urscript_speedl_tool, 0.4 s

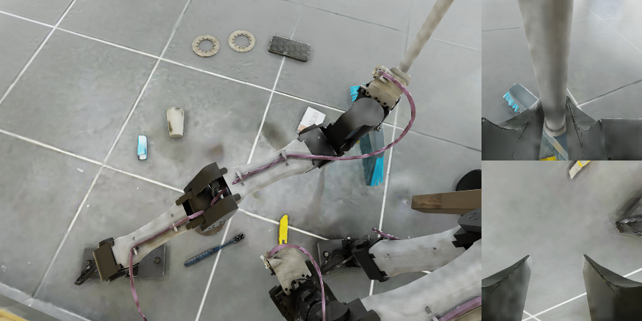R 145 620 -112, -15 97 20, 82 0 58, 52. L 362 527 339, 72 0 69, 68 -16 -71, 20. Camera 737, 2 95 32, 100 -2 0

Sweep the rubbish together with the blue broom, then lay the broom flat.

speedl(in_tool([0.000, 0.000, 0.000, 0.00, 0.00, 0.00]), a=5) # right
rq_move(101) # right
speedl(in_tool([-0.015, 0.003, 0.005, 0.00, 0.00, 0.01]), a=5) # left
rq_move(255) # left
